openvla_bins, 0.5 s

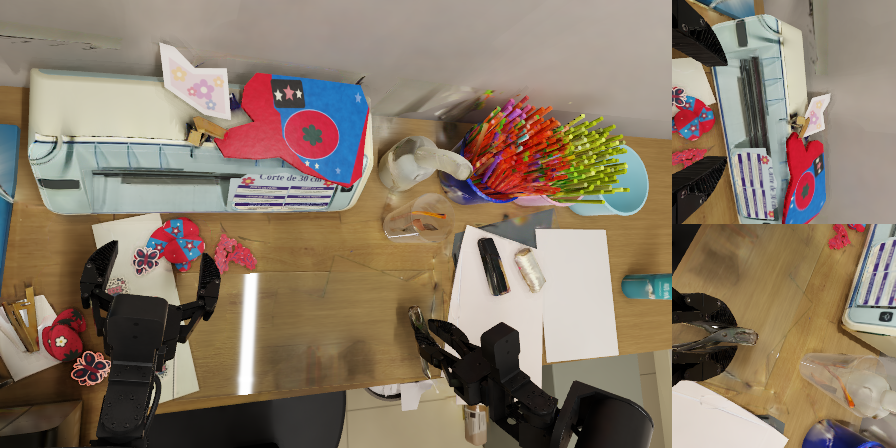R 166 197 855, -48 -35 80, 85 -39 35, 24. L -236 30 633, -8 -73 67, 94 16 29, 105. Camera 842, 32 -13 -94

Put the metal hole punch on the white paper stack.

169 128 143 123 129 147 0 128 128 128 128 128 128 255
